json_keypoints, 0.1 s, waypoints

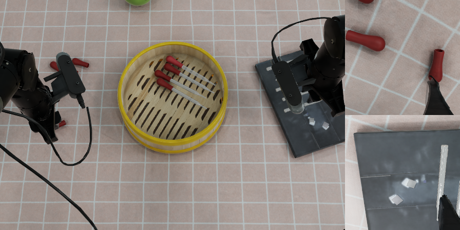R 313 -247 76, 0 0 -100, 96 27 0, 18. L 286 253 56, -1 0 -100, -92 -40 1, 29. Camera -14 6 865, 35 1 -94, -3 -100 -2
{"right": {"points": [312.8, -247.3, 196.0, 294.6, -252.6, 76.0, 331.6, -242.1, 76.0]}, "left": {"points": [287.5, 252.5, 175.8, 263.6, 243.3, 56.1, 308.2, 262.6, 55.6]}}

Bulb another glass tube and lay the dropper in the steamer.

{"right": {"points": [312.4, -250.7, 188.7, 291.6, -256.0, 69.0, 329.2, -245.3, 68.4]}, "left": {"points": [287.2, 251.7, 175.8, 262.9, 242.5, 56.0, 308.9, 262.2, 55.6]}}
